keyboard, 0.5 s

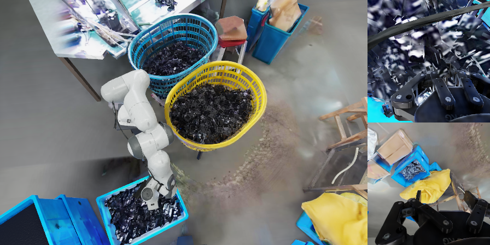R 407 714 -339, 46 88 7, -10 -2 99, 88. L -206 1415 28, 0 100 0, 53 0 85, 30. Camera 1688, 0 92 40, 100 0 0

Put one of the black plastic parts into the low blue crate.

L> r3 z19
